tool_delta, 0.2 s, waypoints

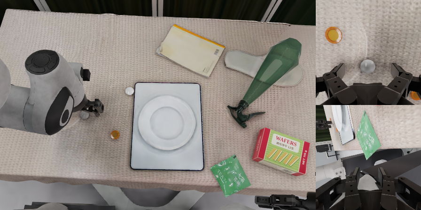R 292 775 11, -86 51 11, 48 86 -19, 37. L -241 804 284, 0 100 0, 100 0 -3, 85. Camera 825, 0 93 36, 100 0 0

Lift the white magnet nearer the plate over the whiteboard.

R502512510518517497501 L500500500500500500501
